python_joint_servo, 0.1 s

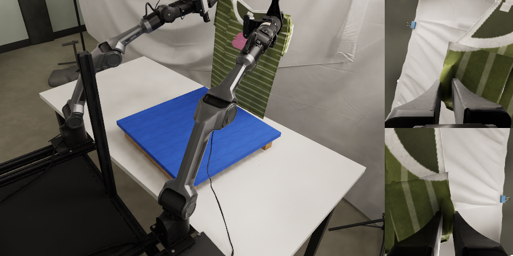R joints 17 124 -144 24 22 -113, 613 -156 511, 94 32 7, -8 0 100, 12. L joints -11 120 -138 -11 10 91, 576 90 543, 92 -33 22, 17 -18 -97, 12. Camera -402 -759 866, 57 57 -60, 71 -70 1
right.servo_j([0.300, 2.166, -2.511, 0.424, 0.377, -1.977])
right.gripper.move(0.012)
left.servo_j([-0.199, 2.098, -2.412, -0.194, 0.180, 1.588])
left.gripper.move(0.012)

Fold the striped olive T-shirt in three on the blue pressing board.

right.servo_j([0.300, 2.170, -2.518, 0.422, 0.387, -1.974])
right.gripper.move(0.000)
left.servo_j([-0.198, 2.104, -2.418, -0.186, 0.194, 1.582])
left.gripper.move(0.000)
